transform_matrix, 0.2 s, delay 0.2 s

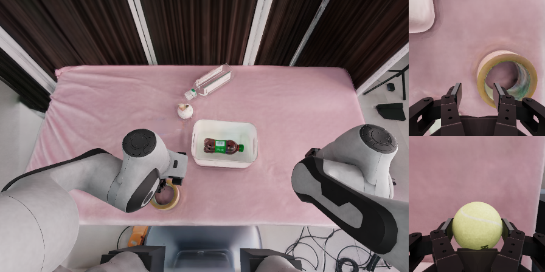R 317 -349 128, 0 0 -100, -100 2 0, 61. L 312 128 106, 1 2 -100, -99 11 -1, 42. Camera 143 -20 849, 40 2 -92, 2 -100 -1
right matrix: -0.019 -1.000 0.000 0.317 -1.000 0.019 0.004 -0.349 -0.004 0.001 -1.000 0.128; gripper: 0.061
left matrix: -0.109 -0.994 0.014 0.312 -0.994 0.109 0.016 0.128 -0.018 -0.012 -1.000 0.106; gripper: 0.042

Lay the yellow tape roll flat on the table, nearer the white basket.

right matrix: -0.020 -1.000 -0.001 0.317 -1.000 0.020 0.005 -0.350 -0.005 0.001 -1.000 0.128; gripper: 0.021
left matrix: -0.120 -0.993 0.001 0.308 -0.993 0.120 -0.001 0.133 0.001 -0.001 -1.000 0.087; gripper: 0.043
